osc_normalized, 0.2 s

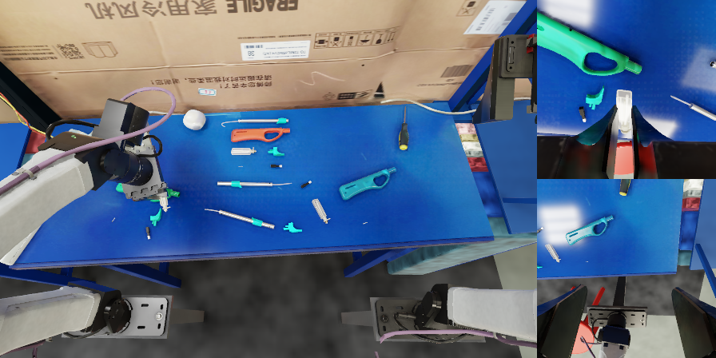R 274 -350 320, 48 0 -88, 0 -100 0, 87. L 247 242 72, 30 -2 -95, 26 -96 10, 12. Camera 0 -5 702, 41 2 -91, 1 -100 -1

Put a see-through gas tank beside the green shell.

[0.000, 0.000, 0.000, 0.000, 0.000, 0.000, -1.00, 0.007, 0.117, 0.003, -0.027, -0.011, 0.226, 1.00]
